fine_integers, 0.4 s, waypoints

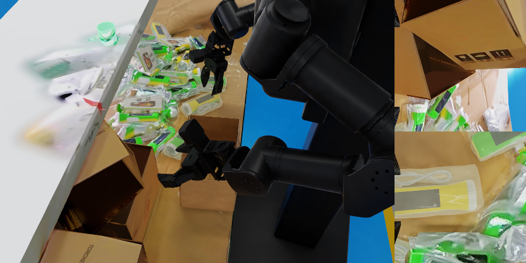R 266 -243 74, 13 16 -98, 77 -64 0, 61. L 238 276 256, 81 -13 -58, -16 -99 0, 95. Camera -46 796 1082, 21 -61 -76, -94 -33 0
26639,-24279,7368,-27553,-12915,-2859,6052,23846,27619,25631,27218,-2178,14065,9460

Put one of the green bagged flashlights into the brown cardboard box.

27566,-23867,2240,-27048,-13816,-2895,5948,23846,27618,25631,27238,-2193,14055,9460
